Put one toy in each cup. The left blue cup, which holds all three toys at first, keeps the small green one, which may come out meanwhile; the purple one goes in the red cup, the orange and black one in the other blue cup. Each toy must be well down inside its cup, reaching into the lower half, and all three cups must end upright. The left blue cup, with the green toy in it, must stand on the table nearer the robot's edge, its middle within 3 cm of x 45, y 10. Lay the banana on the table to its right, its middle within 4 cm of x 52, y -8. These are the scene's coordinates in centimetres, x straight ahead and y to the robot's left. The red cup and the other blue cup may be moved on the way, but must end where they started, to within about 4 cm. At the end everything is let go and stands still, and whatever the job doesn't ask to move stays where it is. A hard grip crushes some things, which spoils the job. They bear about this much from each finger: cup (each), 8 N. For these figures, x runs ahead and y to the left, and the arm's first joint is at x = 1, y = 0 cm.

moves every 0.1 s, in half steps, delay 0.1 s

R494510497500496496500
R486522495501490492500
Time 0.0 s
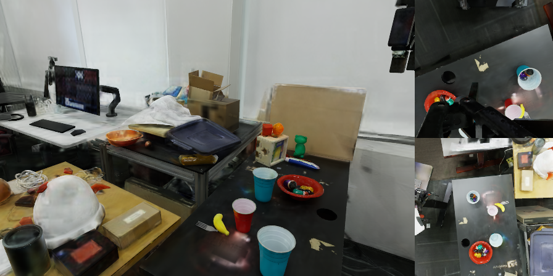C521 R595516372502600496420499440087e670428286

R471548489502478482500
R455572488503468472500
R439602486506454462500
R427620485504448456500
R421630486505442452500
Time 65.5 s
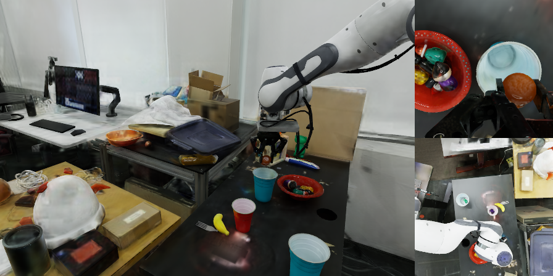C521 R557608465500600499400500504036e614491373

R504500496
R504500496
R504500496
R502500496
R502500496
R500498496
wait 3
R500504500
R502510502
R500526502
R500538504
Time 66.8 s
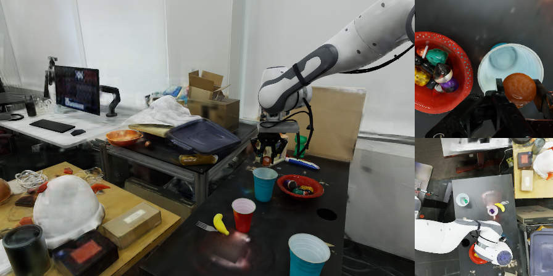C521 R558609464501600499400501504036e614492373

R499552506
R497562510
R494566516
R490566519
R488564523506500503490
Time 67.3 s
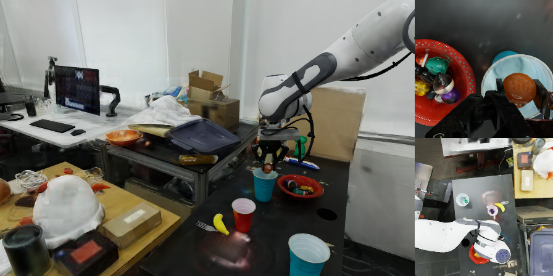C521 R559617462502600497400502504036e613496373

R488564525506500503490
R487558527506500505490
R485554527506500505490
R487544527506500505490
R488534525506500503490
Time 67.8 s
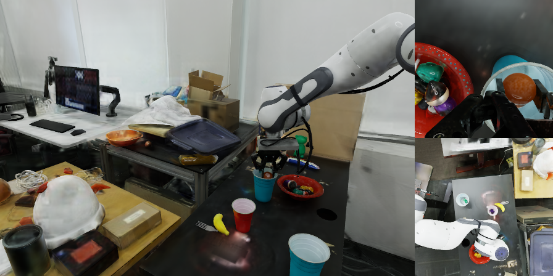C521 R559625462502600497400502504036e613502374

R488524525506500503490
R488518523506500503490
R490514521506500503490
R490512519
R492512519
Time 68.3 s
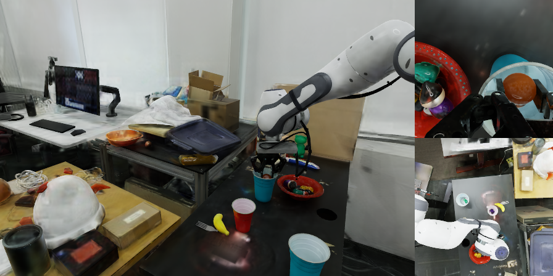C521 R559627463501600497400502504036e613506374

R492512519
R492510517
R492506515
R495500514
R497496510
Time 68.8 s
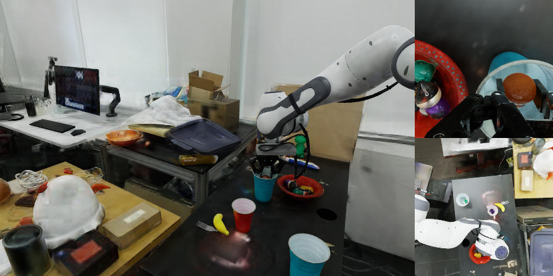C521 R558629464501600499400501504036e613508374

R499494506
R500496500
hold
R502500496
R504500496
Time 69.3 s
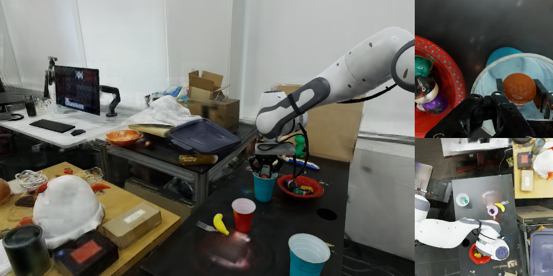C521 R557628465500600500400500504036e613509373

R504500496
R504500496
R504500496
R502500496
R502500496
R502500496
R502500496498500500514
R502500496
hold
R502498498498500500496
R502498498498500500489
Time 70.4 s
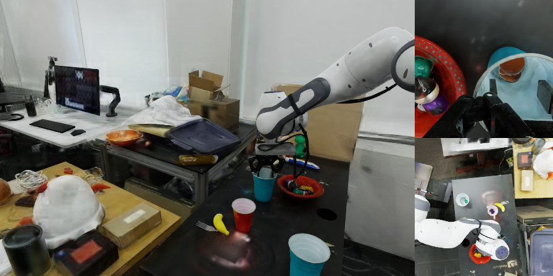C521 R558629465500600500400500504049e613509373

R502498498500500500491
hold
hold
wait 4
R500496500
R498488500
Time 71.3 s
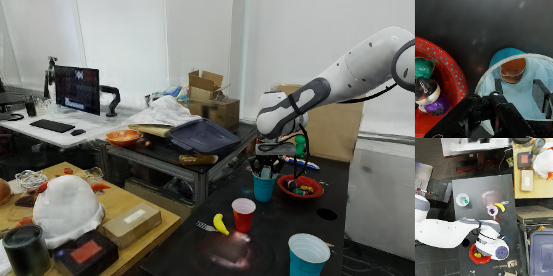C521 R558629465501600500400501504040e613508374

R498480502
R498458500
R498438500
R489412491500490498500
R478392480500478496500
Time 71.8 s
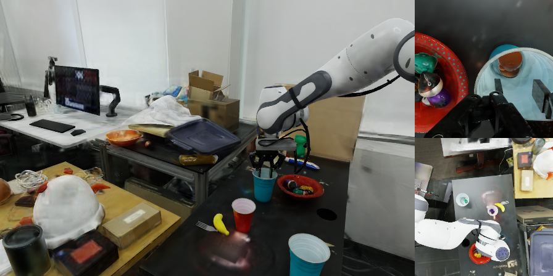C521 R557621466501600501400501503040e612502373

R449390451499460494500
R423392424497446490500
R399410402497436488500
R390426391497432486500
R386448388497430486500
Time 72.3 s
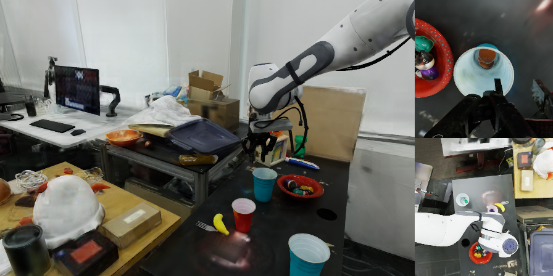C521 R543602456505600503403505475040e608489368

R388464391499430486500
R390484393499430486500
R390498395499430486500
R396524395499430486500
R399546400499430488500
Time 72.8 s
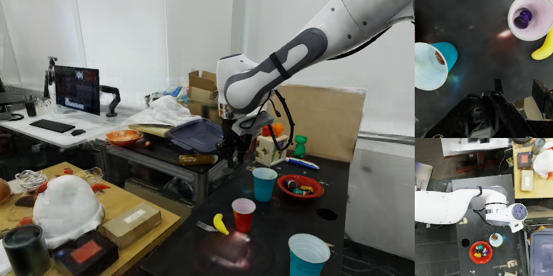C521 R521598434511599508423513437040e598485359

R418584412499436488500
R435616423499440490500
R459638450501456494500
R473646471500470498500
R485632492502482502500
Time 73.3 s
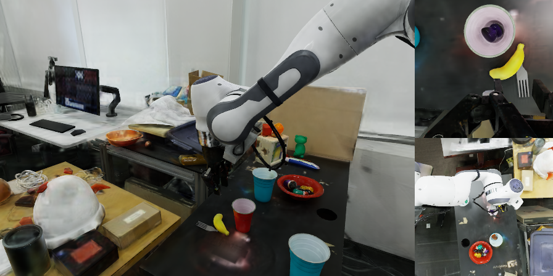C521 R512615416515598511448518416040e591492354

R491614505502488504500
R490582515502492504500
R488558517502494504500
R482534520502496504500
R480520520504496504500
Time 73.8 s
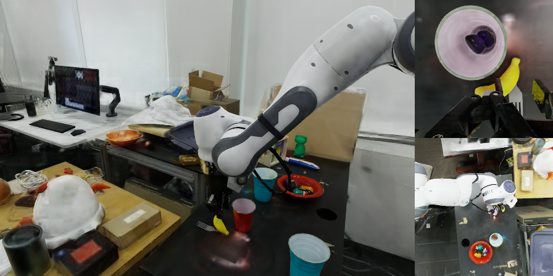C521 R514629414515598511450517415040e590500354

R480514520504496502500
R480512520
R482514518
R484516517
R484512517
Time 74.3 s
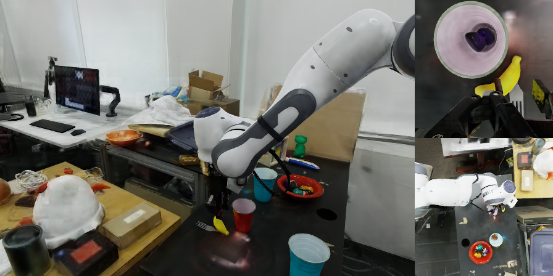C521 R513630414515598511451517415040e590502354

R482504516
R480490518
R481482514
R487482511
R496486504
